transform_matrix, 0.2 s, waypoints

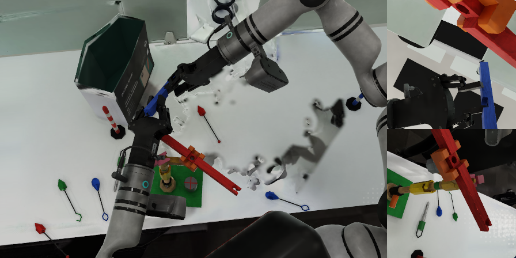R 432 -117 349, 22 74 -64, 18 61 77, 27. L 411 -60 383, 71 -70 -1, 63 64 -45, 17. Camera 124 49 1017, 30 -20 -93, -57 -82 0
right matrix: -0.960 0.178 0.217 0.432 0.280 0.610 0.741 -0.117 0.000 0.772 -0.635 0.349; gripper: 0.027
left matrix: -0.324 0.626 0.709 0.411 -0.308 0.639 -0.705 -0.060 -0.894 -0.447 -0.014 0.383; gripper: 0.017

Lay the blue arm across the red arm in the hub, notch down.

right matrix: -0.981 0.114 0.159 0.418 0.196 0.612 0.766 -0.087 -0.010 0.782 -0.623 0.354; gripper: 0.031
left matrix: -0.328 0.658 0.678 0.397 -0.329 0.593 -0.735 -0.075 -0.885 -0.464 0.022 0.397; gripper: 0.000
